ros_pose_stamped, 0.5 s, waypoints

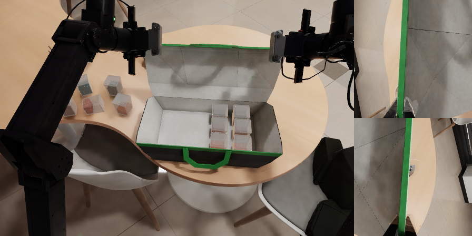R 532 -254 268, 67 44 -59, 68 -5 73, 5. L 564 103 267, 59 -55 -59, -68 6 -73, 5. Camera 0 -1 704, 57 4 -82, 2 -100 -4
right_pose: {position: {x: 0.5315, y: -0.2542, z: 0.2682}, orientation: {x: 0.580, y: 0.678, z: 0.434, w: 0.125}}
right_gripper: {position: 0.0049}
left_pose: {position: {x: 0.5640, y: 0.1030, z: 0.2675}, orientation: {x: -0.522, y: 0.723, z: -0.444, w: 0.085}}
left_gripper: {position: 0.0049}

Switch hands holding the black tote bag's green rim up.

right_pose: {position: {x: 0.5321, y: -0.2543, z: 0.2677}, orientation: {x: 0.583, y: 0.677, z: 0.431, w: 0.127}}
right_gripper: {position: 0.0000}
left_pose: {position: {x: 0.5352, y: 0.1356, z: 0.2868}, orientation: {x: -0.558, y: 0.705, z: -0.430, w: 0.086}}
left_gripper: {position: 0.0458}
